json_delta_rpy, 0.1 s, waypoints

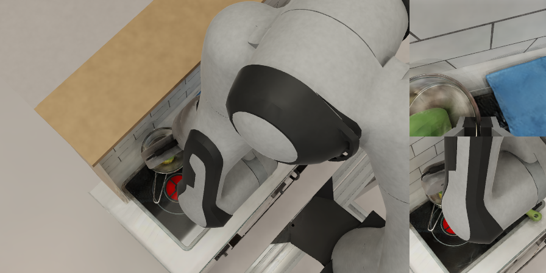R 425 51 35, 27 4 -96, -22 -97 -10, 4. Camera 181 251 1036, 21 -22 -95, -73 -68 0

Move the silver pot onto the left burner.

{"arm": {"position": {"x": -20.9, "y": 11.1, "z": 10.5}, "rotation": {"roll": -0.1, "pitch": -0.1, "yaw": 4.7}, "grip": 0.00}}
